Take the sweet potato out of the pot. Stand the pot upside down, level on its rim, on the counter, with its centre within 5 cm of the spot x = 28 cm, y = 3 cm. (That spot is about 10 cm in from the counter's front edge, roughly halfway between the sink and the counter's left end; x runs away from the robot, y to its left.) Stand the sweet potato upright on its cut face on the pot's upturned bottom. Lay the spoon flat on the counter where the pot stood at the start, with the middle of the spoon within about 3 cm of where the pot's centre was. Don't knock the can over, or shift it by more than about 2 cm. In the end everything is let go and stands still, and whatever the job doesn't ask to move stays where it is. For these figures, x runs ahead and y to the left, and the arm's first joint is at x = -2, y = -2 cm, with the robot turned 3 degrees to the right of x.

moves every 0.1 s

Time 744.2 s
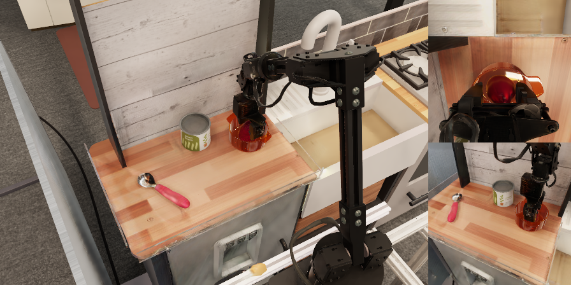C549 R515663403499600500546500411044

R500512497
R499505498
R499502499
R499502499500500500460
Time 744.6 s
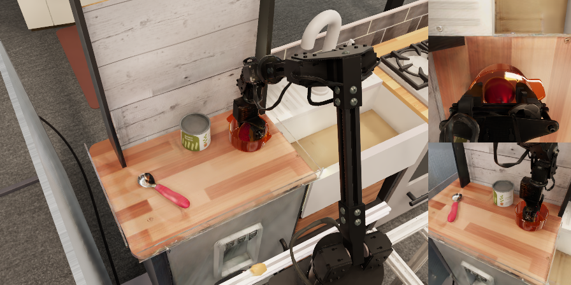C549 R515665403500600500546500411044

R499502498500500500460
R499502499500500500460
R500502499500501500460
R500502499500500500460
R500491499
R500480499
R500472499
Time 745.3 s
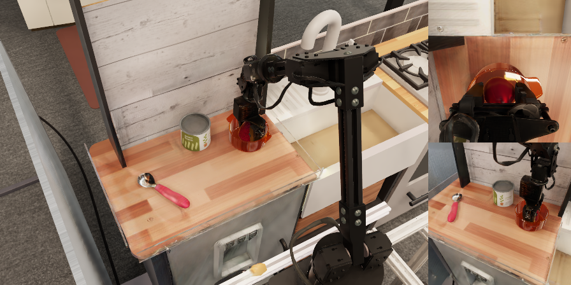C549 R515662402500600499546499411042

R499464501
R499467502
R499472503
R498482503
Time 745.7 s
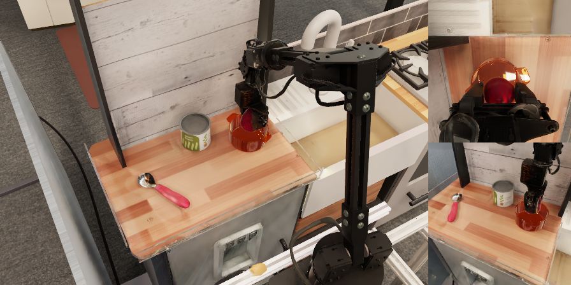C549 R516654402500600499546499411042

R498490502
R499494501
R499495501
R499495501
R499495501
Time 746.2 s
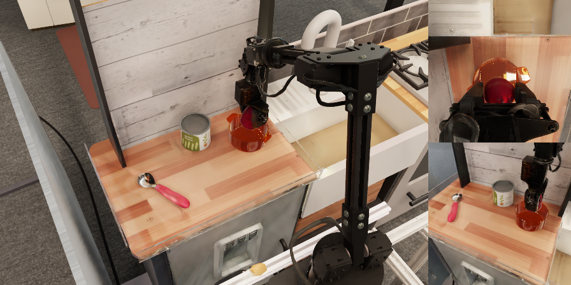C549 R516652402500600499546499411042

R499495501
R500497501
hold
hold
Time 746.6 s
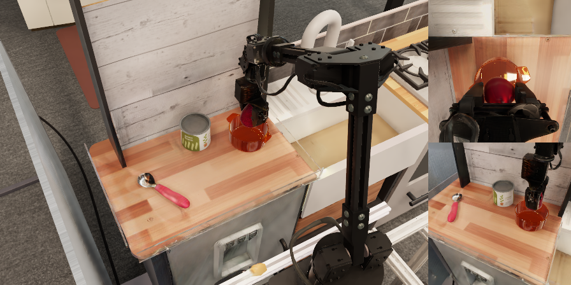C549 R516651403500600500546500411042

hold
R493493486500494500490
R485487472500488500490
R462493463501481500490
R442504461501477500490
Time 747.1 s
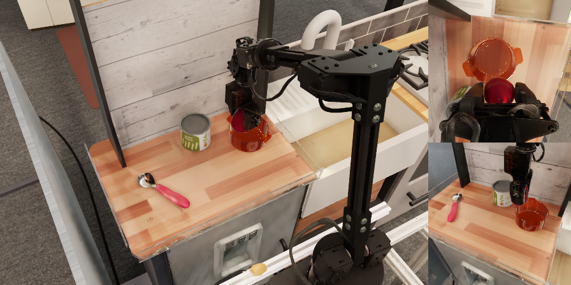C549 R507648394500600500559500419042

R434516465500476500490
R434523471500478500490
R444529481499481500490
R452530490499484500490
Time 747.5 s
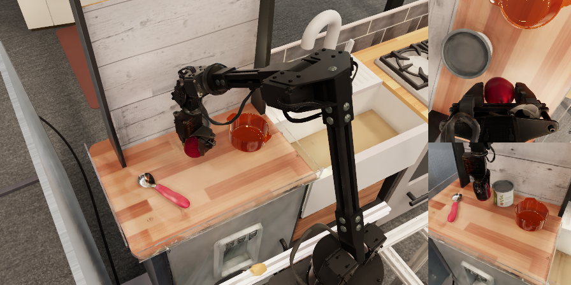C549 R485655385500600500578500438042

R467529498499488500490
R479529503500491500490
R490524502500495500490
R496519499
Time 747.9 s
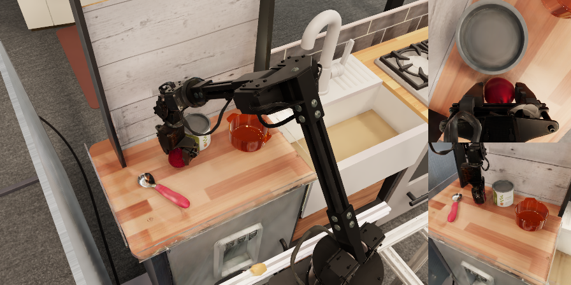C549 R479663386500600500584500445042

R498510499500499500514
R498506498500499500507
R498503499500499500506
R498503499
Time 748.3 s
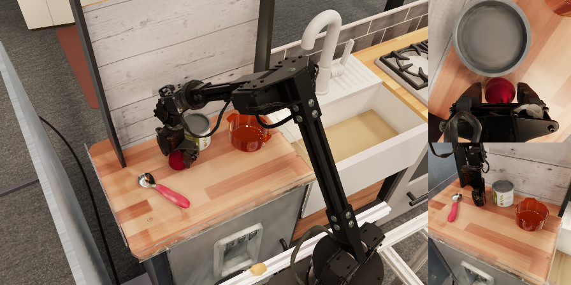C549 R479665386500600500584499445047

R498503499
R498503498
R498502499
hold
hold
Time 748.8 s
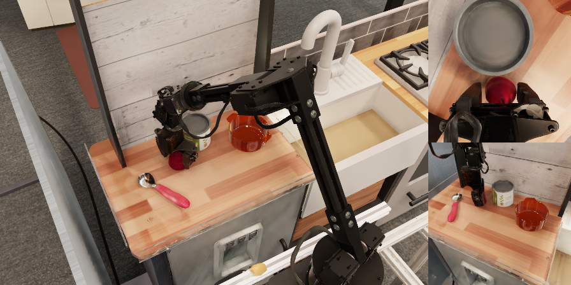C549 R478666386500600500584500446047

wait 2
R500482500
R500463500
R502462500492520504500
R504468502486540507500
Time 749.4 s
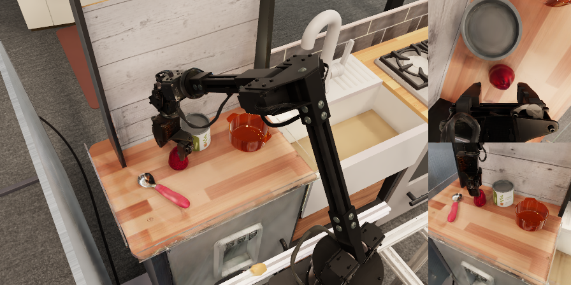C549 R476656384496600493575498433047

R510480503481548506500
R518486508480549505500
R521489509480549504500
R521491508479549503500
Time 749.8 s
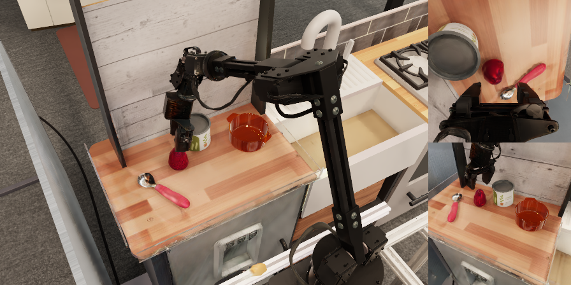C549 R480651385477594475517478404047

R523494507478548503500
R524496505477548503500
R525497505475548502500
R524497506475548502500
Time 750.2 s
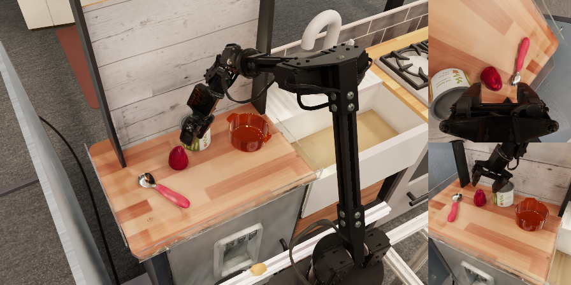C549 R486650386457584468465451420047

R525498506475547503500
R526498505474547503500
R526499507474547503500
R526500507474546504500
